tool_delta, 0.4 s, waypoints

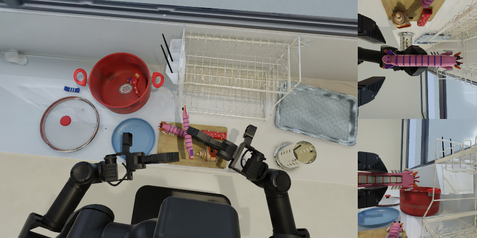R 42 829 203, -88 0 47, 2 100 3, 29. L -3 834 111, 99 -1 10, -1 -100 -4, 70. Camera 1019, 0 96 29, 100 0 0

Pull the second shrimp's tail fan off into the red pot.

R500500500500500500471 L501498545499498501496
